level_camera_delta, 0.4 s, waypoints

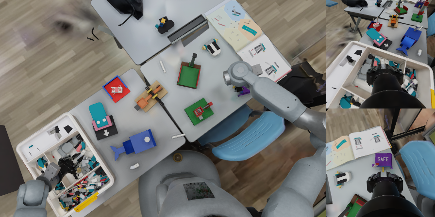R 365 1099 277, 25 96 7, 27 0 -96, 27. L -394 1106 -66, 27 87 42, 83 0 -55, 19. Camera 1165, 0 99 15, 100 0 0

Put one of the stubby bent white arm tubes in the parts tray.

R500500499500500500501 L499510500500500500482
